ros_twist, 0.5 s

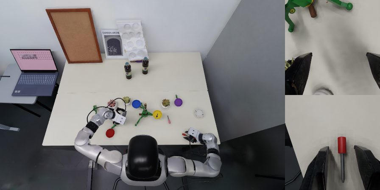R 195 -280 13, 24 65 -72, 93 -37 -2, 35. L 288 147 82, 13 -52 -84, -85 39 -37, 74. Camera -9 14 1030, 44 1 -90, 3 -100 1

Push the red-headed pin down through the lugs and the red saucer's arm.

right_twist: {linear: {x: 0.004, y: 0.008, z: 0.033}, angular: {x: -0.13, y: 0.12, z: 0.02}}
right_gripper: {position: 0.045}
left_twist: {linear: {x: -0.009, y: 0.013, z: -0.056}, angular: {x: 0.38, y: -0.18, z: 0.28}}
left_gripper: {position: 0.074}
